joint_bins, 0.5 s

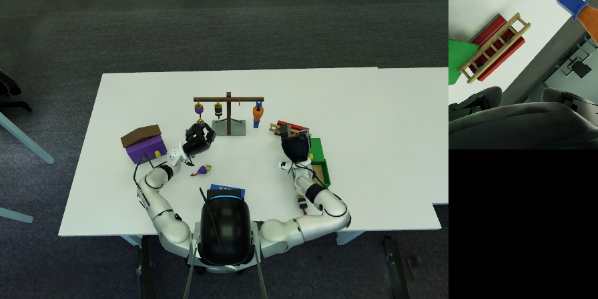R joints -71 -90 94 -20 -17 44 -51, 374 -241 195, 85 -9 -52, 45 63 63, 44, tips -30 60 130, -31 112 124, -56 44 53. L joints -76 47 -112 23 59 55 52, 435 91 159, 100 -2 -8, -2 -100 2, 29, tips 24 64 122, 29 105 124, 53 41 49. Camera -126 -10 995, 48 1 -88, 0 -100 -2

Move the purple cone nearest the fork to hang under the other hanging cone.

128 128 128 128 128 128 128 111 128 128 128 128 128 128 128 128 128 129 127 129 129 128 128 128 42 128 128 128 128 128 128 128 128 128
